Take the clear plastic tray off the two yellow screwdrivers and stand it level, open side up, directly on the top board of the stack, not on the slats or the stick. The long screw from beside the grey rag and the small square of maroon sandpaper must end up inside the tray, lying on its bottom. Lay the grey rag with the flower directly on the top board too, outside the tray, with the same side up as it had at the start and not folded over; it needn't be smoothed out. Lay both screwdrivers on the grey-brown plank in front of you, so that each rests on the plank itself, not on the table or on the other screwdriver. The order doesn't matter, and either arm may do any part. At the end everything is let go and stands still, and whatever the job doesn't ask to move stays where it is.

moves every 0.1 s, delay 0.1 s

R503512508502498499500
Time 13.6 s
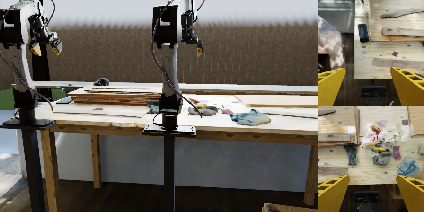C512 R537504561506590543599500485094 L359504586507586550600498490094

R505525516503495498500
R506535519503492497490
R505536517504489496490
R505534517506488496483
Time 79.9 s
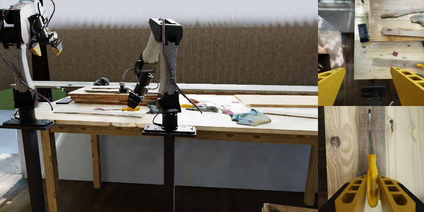C512 R468569557456590508519501598020 L359504586507586550600498490094

R499510496
R499510497
R499510497
R500508497
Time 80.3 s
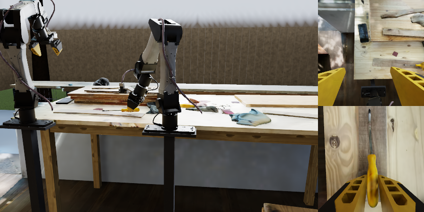C512 R467570557456590507519501598020 L359504586507586550600498490094

R500504498
R500502499
R500502499
R500502499
R501502499
R501502499
R501502499
R501501499
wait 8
R501501499500500499516
R501501499500500499516
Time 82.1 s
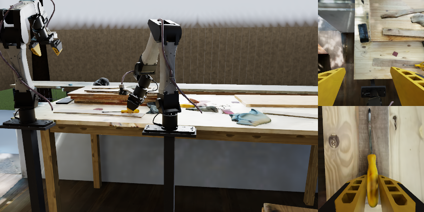C512 R467572557456590506519503598021 L359504586507586550600498490094

R501501500500500499513
R499496503
R498496504
R498496504
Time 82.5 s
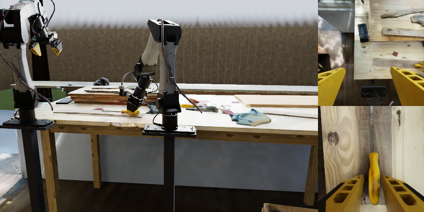C512 R468573555458591505519503598034 L359504586507586550600498490094

R495482511505500503500
R491468518509500505500
R481464525509502505500
R471464529508504505500
R466473527504507503500
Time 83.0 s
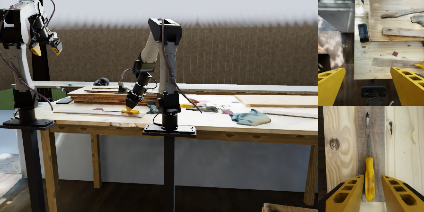C512 R463566561456589511519498598034 L359504586507586550600498490094

R466483525501510502500
R467491524498512501509
R468492525498514502509
R467491527499514502509
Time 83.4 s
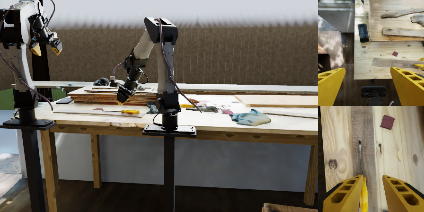C512 R454563566456589513525498597041 L359504586507586550600498490094

R466491527500514502505
R465492528500513502507
R465492527500513502505
R466492527500513502507
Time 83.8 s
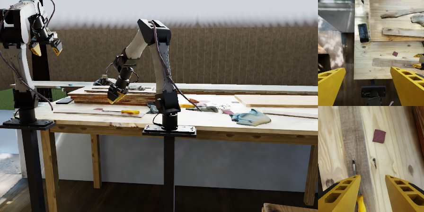C512 R443562573457589517535499594050 L359504586507586550600498490094

R466493526500513502505
R466494526499514502509
R467496526499514502507
R477496519500511502500
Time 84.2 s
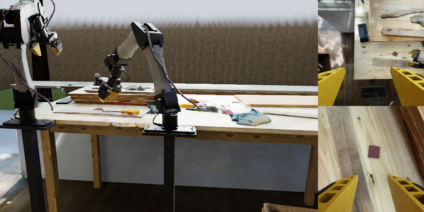C512 R431561581459589520544500590060 L359504586507586550600498490094

R480500517500509502500
R481502517500508502500
R479503518501507502500
R486502512501505501500
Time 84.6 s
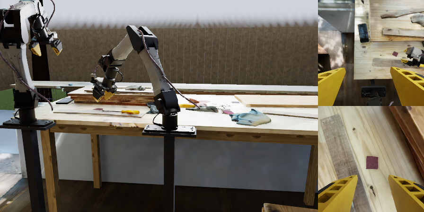C512 R425563585460589522551502586062 L359504586507586550600498490094

R490503509501504501500
R491503509501503501500
R491505509501503502500
R491506508501503502500
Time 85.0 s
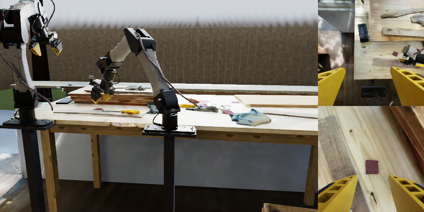C512 R423566586461589523554502584062 L359504586507586550600498490094

R491504508502503502500
R492504507502502502500
R492504508502502502500
R493503507
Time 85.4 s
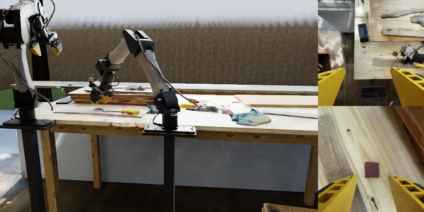C512 R421568587461589523555502584062 L359504586507586550600498490094

R494501506
R494498506
R494496506
R494496506
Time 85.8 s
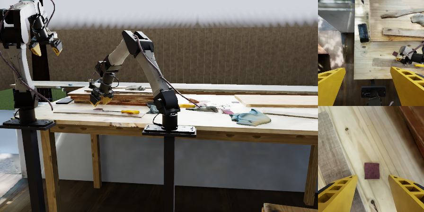C512 R421570587461589523555502583062 L359504586507586550600498490094

R494496506502501502500
R495497505
R497498504
R498499502
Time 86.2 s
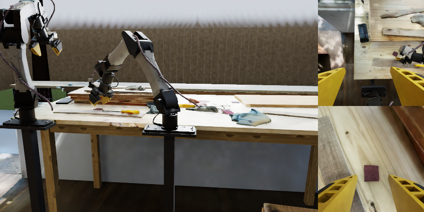C512 R420569589460588525556502583062 L359504586507586550600498490094

hold
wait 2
R501506497499500499492
R502512495498499498492
R503515493498499498495
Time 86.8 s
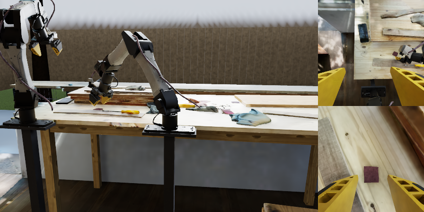C512 R420569589460588525556502583057 L359504586507586550600498490094

R504515493498498498500
R505515493498498498500
R505518493498498498500
R505520492498498498500
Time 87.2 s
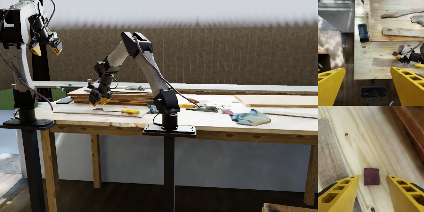C512 R419571589459588526556501583054 L359504586507586550600498490094

R506520492497498497500
R506519493498498497500
R505516494
R505515494499498499500
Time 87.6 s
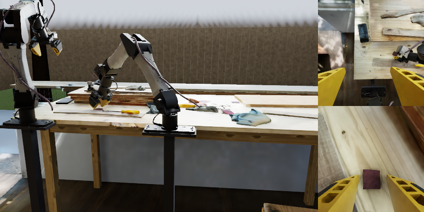C512 R418573590459587526556501583054 L359504586507586550600498490094

R506513493
R507513492498498497500
R507511492498498497500
R507511492498498497500
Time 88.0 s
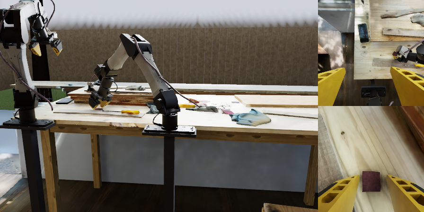C512 R418574590458587527556501583054 L359504586507586550600498490094

R506511492498498497500
R507511492498498497500
R505509494498499498500
R503505496
R503505496
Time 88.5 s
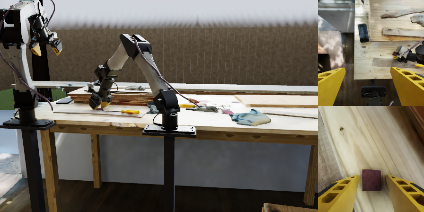C512 R419575589459587526555501583054 L359504586507586550600498490094

R504504496499499499460
R503503496499499499460
R501488499500500500464
R499474502501500501464
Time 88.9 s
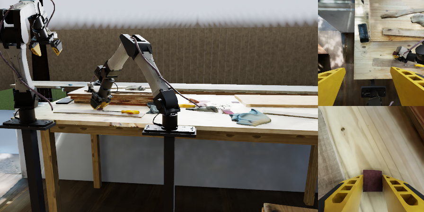C512 R418575589458587526554501584036 L359504586507586550600498490094

R501465500500500500464
R502455499500500500490
R498456503502501502490
R492457509506501505490
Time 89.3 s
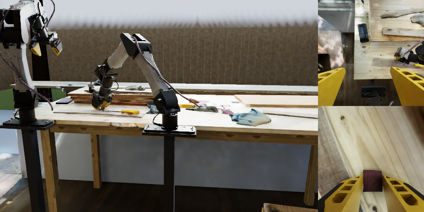C512 R422575585464591519554503584036 L359504586507586550600498490094

R490460512507501507490
R491462511507501506490
R491462511506501506490
R491462511506501506490
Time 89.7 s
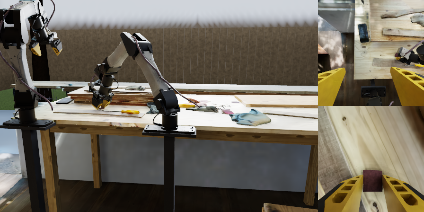C512 R422573585464592519554503584036 L359504586507586550600498490094

R492467509506501506490
R495479505504501504490
R499494502
R500503501
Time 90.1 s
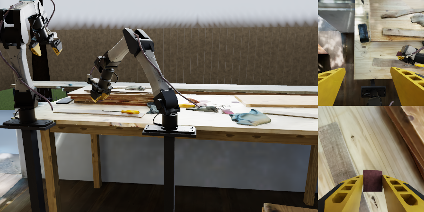C512 R419563588459588524554501584036 L359504586507586550600498490094

R500505500
R500504500
R500505500
R500505500
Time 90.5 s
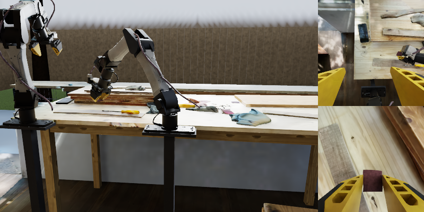C512 R419563588459588525554501584036 L359504586507586550600498490094

R500505499
R500505499
R501505499
R501505499
R501505500
R501504499
R501504499
R501504500
R501504499
R501504499
R501504499
R508492504499502499490
R515480508499505500490
R520469514500507500490
R523458521503509502490
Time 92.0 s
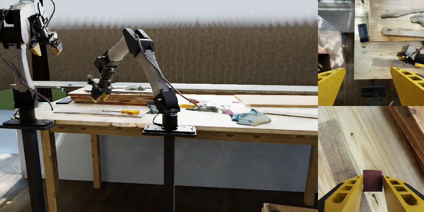C512 R422564587463590522556503583036 L359504586507586550600498490094

R527453526505510504490
R530450526505511504490
R532451527506513504490
R533453528506514504490
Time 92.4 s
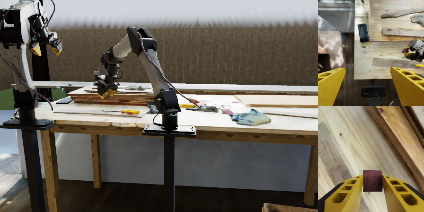C512 R430559593466591524563503577036 L359504586507586550600498490094

R536461527506515504490
R537466527505515503490
R539470526505515503490
R539473525505515503490
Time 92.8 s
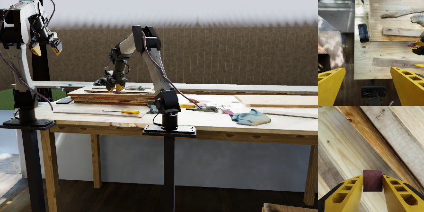C512 R441554601470590530574502567036 L359504586507586550600498490094

R539473524505515503490
R539474524505515502490
R539475524505515502490
R540475525506515502490
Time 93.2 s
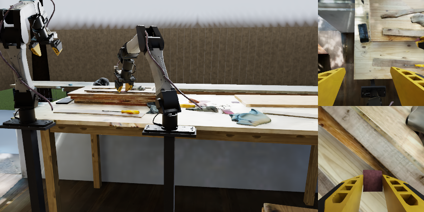C512 R454554609475590535585502553036 L359504586507586550600498490094

R540475526506515502490
R539475526506515502490
R538475527506515502490
R539479526505515501490
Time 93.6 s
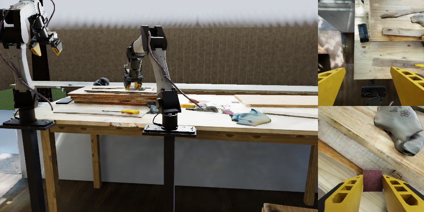C512 R466551616481589541592502540036 L359504586507586550600498490094

R540484526504515501490
R541491525502515500490
R541497523500515500490
R541498523500515499490
